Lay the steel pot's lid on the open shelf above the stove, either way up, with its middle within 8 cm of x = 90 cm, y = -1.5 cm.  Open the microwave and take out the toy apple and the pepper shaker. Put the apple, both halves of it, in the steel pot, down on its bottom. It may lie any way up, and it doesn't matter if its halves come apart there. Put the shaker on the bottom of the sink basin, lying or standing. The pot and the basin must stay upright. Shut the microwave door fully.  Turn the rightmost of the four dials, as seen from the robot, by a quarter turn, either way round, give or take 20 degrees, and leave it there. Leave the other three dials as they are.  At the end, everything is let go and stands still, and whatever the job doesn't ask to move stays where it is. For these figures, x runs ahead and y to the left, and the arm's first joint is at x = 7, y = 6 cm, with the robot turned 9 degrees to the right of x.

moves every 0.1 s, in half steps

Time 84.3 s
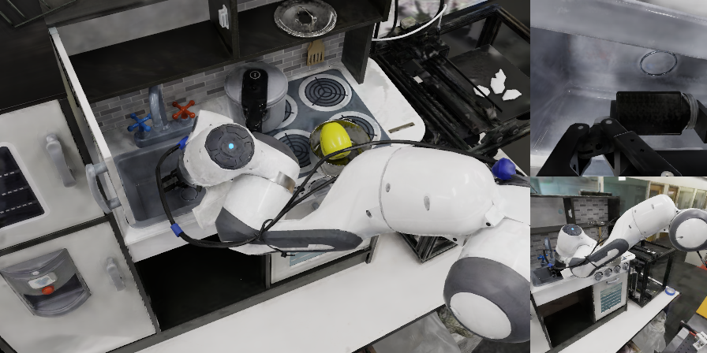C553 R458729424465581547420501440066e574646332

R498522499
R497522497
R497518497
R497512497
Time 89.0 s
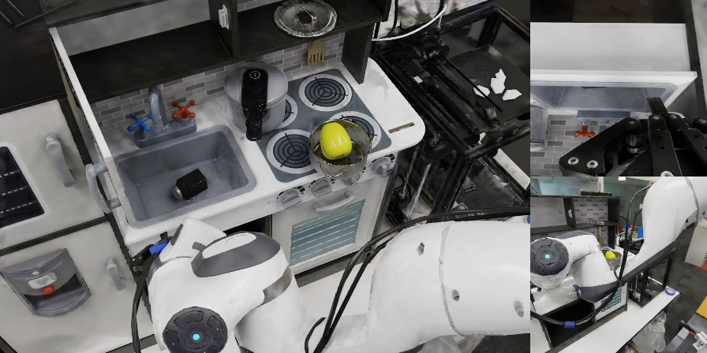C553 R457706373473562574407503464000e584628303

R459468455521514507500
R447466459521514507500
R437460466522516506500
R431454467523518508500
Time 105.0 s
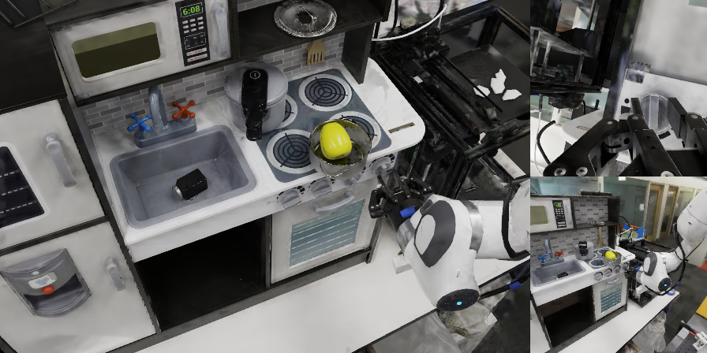C553 R565737430485530594405523478029e607622312

R499490496
R501492498
R501494498
hold
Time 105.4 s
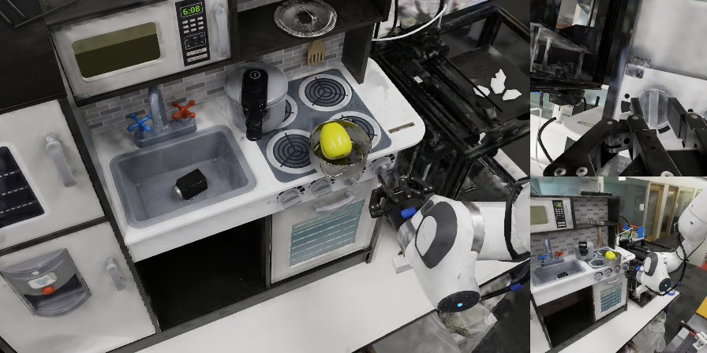C553 R565735429485529595405522478029e608621311

hold
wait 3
R496502509499498496500
R492504517
R492504517
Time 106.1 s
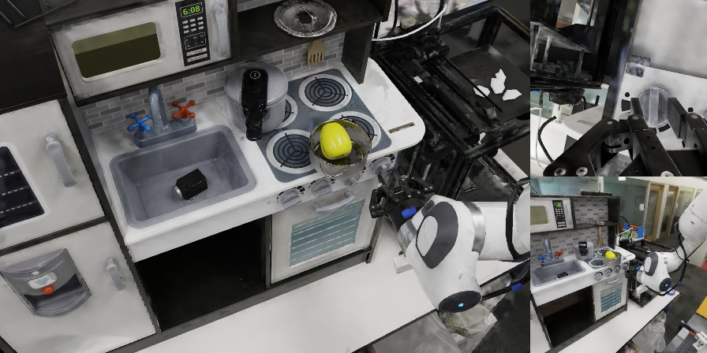C553 R565735429484528595405522477029e608621311

R494504516
R494504516
R494504516
R494504516
R494504516
R494506514499500496471
R495510512497500497471
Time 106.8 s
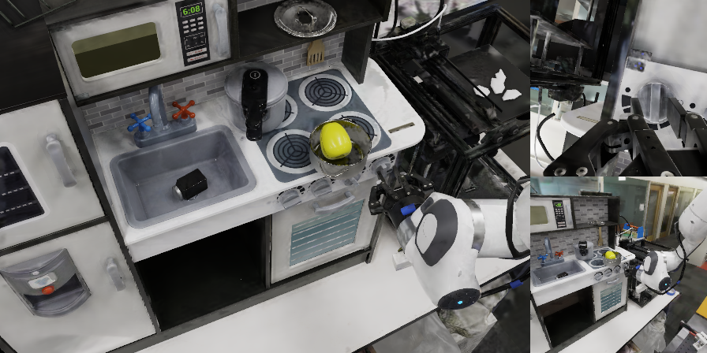C553 R564734430484528595405523477021e608621311

R498514509497500497471
R500514506497500497486
R505512503498502499492
R505512503498502499492
R505512503498502499492
R505512503
R505512503
R505512503
R505512503
R505512503503502482492
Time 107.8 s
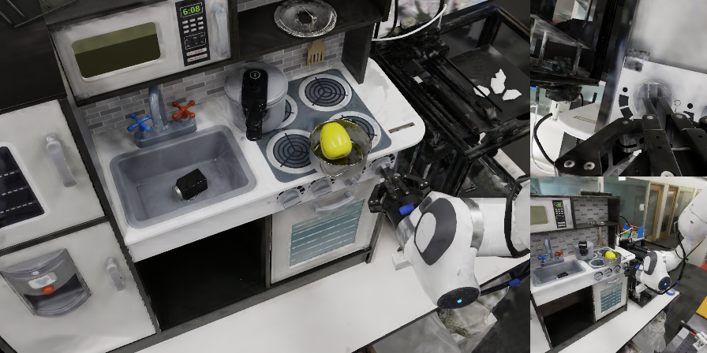C553 R564734430483528595406525476009e608622311

R505510503510502468492
R505510505515504458492
R505510505520504453492
R507510504524506452492
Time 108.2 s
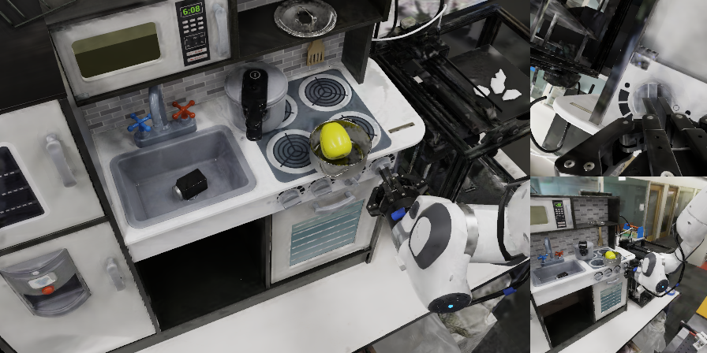C553 R563734430487525596414545477009e606622312

R507508504524506452492
R508508506524506452492
R510506506524506452492
R510506506524506452492
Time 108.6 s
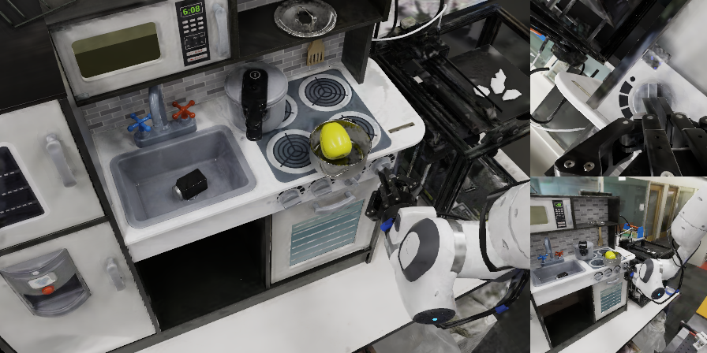C553 R563734430492517598426565482009e602623313

R510506506526506451492
R510504506526506451492
R512504505526506451492
R512502505524506452492
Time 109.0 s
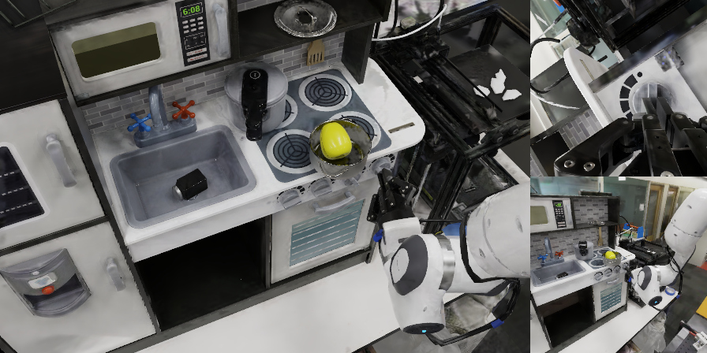C553 R563735430494508600446583490009e597625315

R512502505524506452492
R512500505524506452492
R512500505526506451492
R514498505526506451492
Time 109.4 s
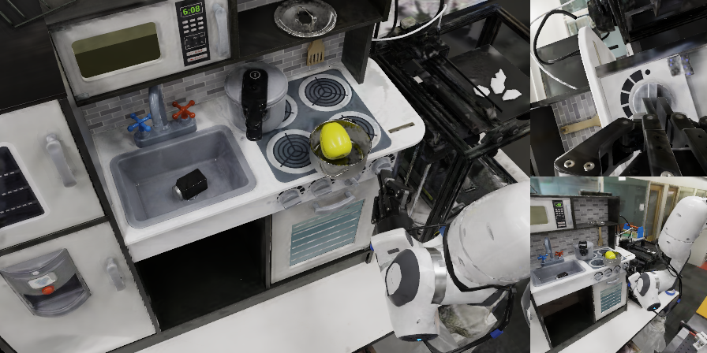C553 R563735430494498600469595500009e591628318

R514498505526506451492
R513496503527506453492
R513496503527506453492
R513494503526506451492
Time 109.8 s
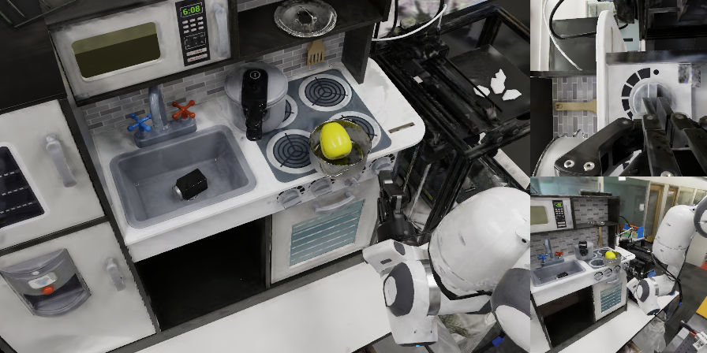C553 R563735430492487599497599513009e584633321

R513494503526504451492
R513492503520504466492
R513492503514504482492
R513492503508502492492
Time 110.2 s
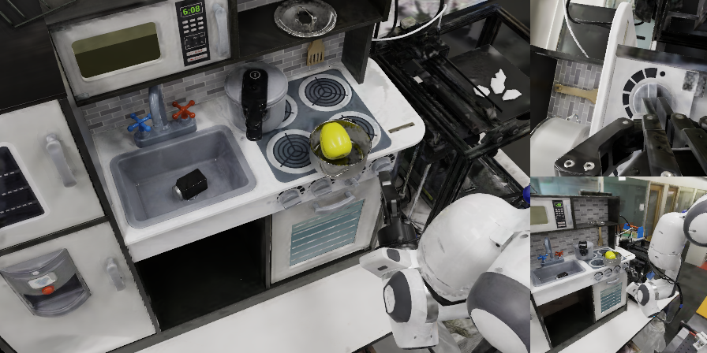C553 R563736430490481598514597520009e580636322

R513492503507502496492
R516492498506502498514
R517492493506502498514
R523492479504502499527
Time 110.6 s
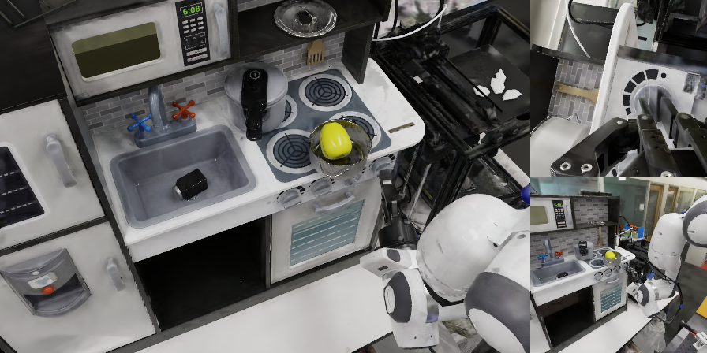C553 R563735430490480598515597521016e579637322

R525494464504502501519
R528496436502502501531
R531496419502500501519
R531494419501502502517
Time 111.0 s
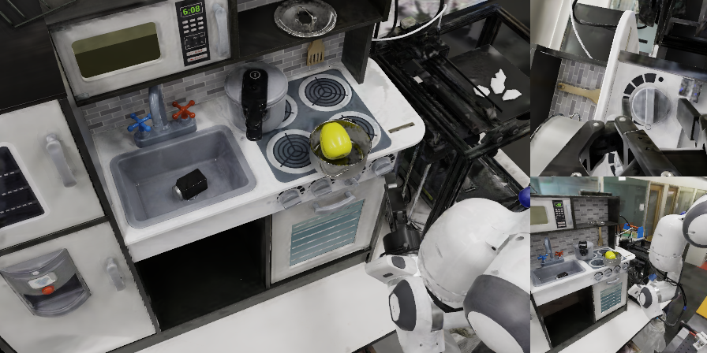C553 R566736426490479597517596522050e579637322

R530490419501502504540
R527484426500502506535
R525480433500502508535
R524478437500504508522
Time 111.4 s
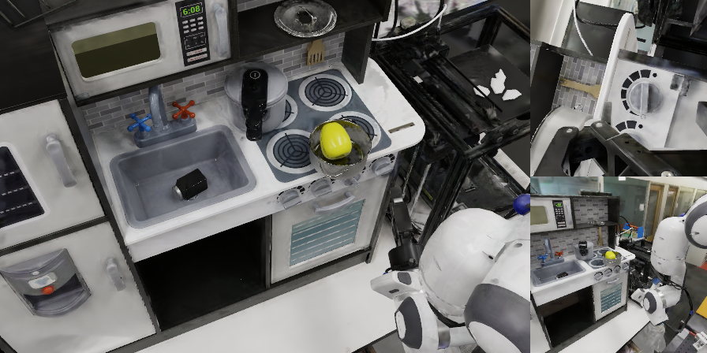C553 R567738419489479597519596522083e578636320

R526476443501504510509
R522476446500504508500
R523476448500502508500
R524476450500502508500
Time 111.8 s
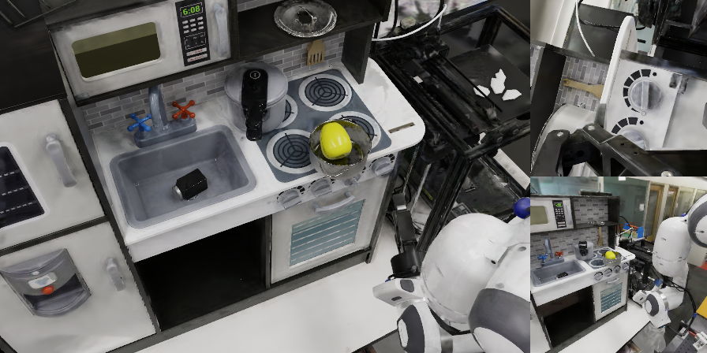C553 R568737416489480597518596522088e578636319

R524476450500502508500
R523476454500504508500
R520476459502504508500
R518476466502502508500
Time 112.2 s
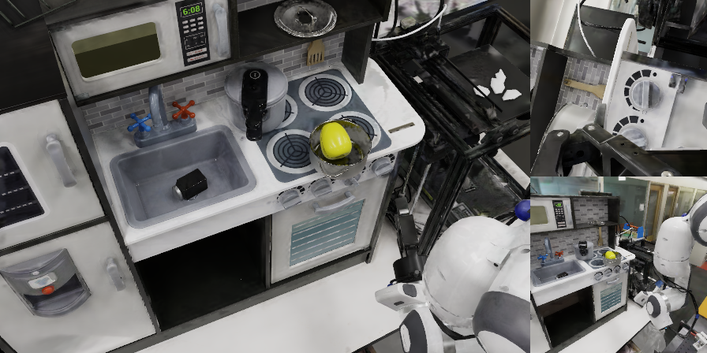C553 R569737414489479597518596522088e578635318

R516478469502502508500
R519478470500502508500
R519480470500502508500
R515482473500502506500
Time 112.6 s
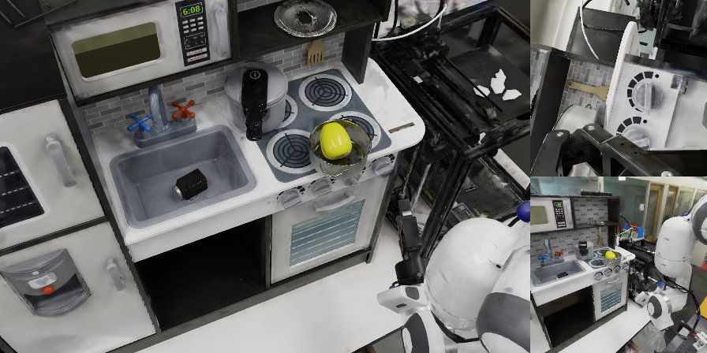C553 R570736412490479597517596523088e579634317

R511484480
R506488490
R501494498
hold
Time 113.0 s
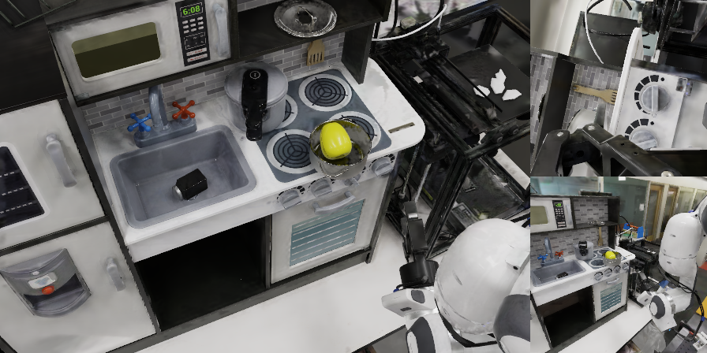C553 R571734409491479597515596522088e582632316

R497504505
R497506505
R497506505
R497506505
R497506505
R497506505
R497506505
R497506505
R497506505
R497506505
R497506505
R497506505
R497506503
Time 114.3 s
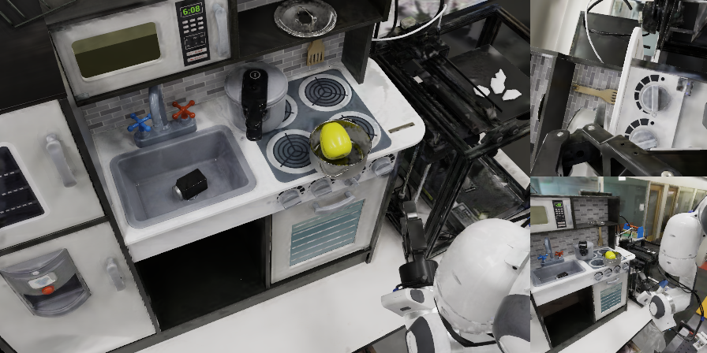C553 R571734410491479597515596523088e582632316

R499504502
hold
hold
hold
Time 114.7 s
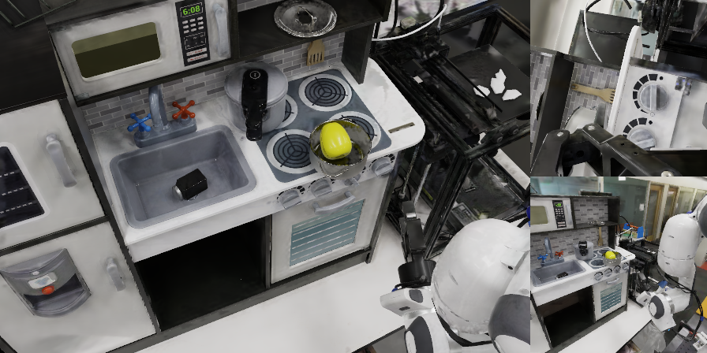C553 R571735410491479597515596523088e581633316

hold
hold
hold
hold
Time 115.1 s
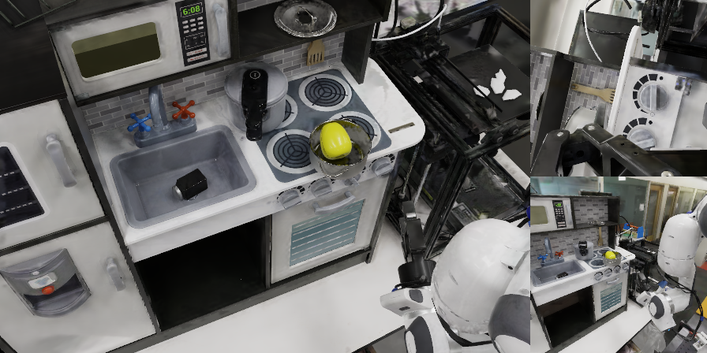C553 R571735410491479597515596523088e581633316

done
